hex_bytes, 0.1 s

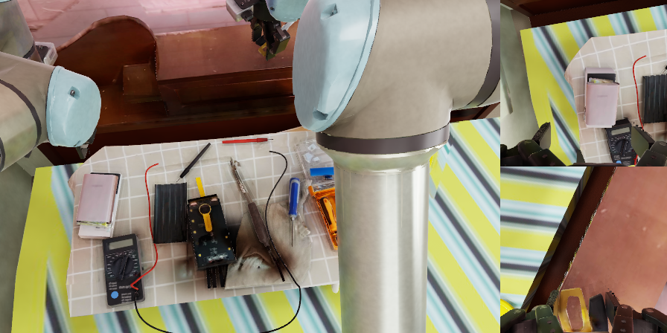R 52 792 656, -1 100 -1, -53 0 85, 54. L -302 663 317, -1 98 -20, 100 0 -4, 87. Camera 840, 2 91 41, 100 -3 0

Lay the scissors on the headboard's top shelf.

7FF802837800800800D6F800800800800800800000
